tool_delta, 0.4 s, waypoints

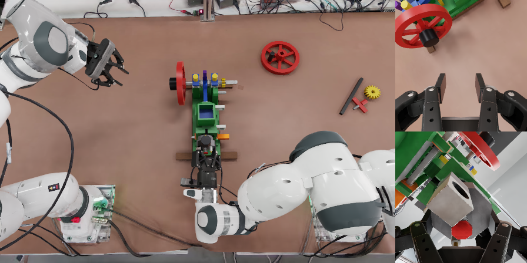R 13 894 261, 2 -5 100, -70 -71 -3, 71. L -295 742 467, 42 91 0, -46 21 -86, 43. Camera 1042, -3 94 33, 100 3 0

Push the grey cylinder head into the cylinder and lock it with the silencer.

R504489499500500498459 L500500500500500500499
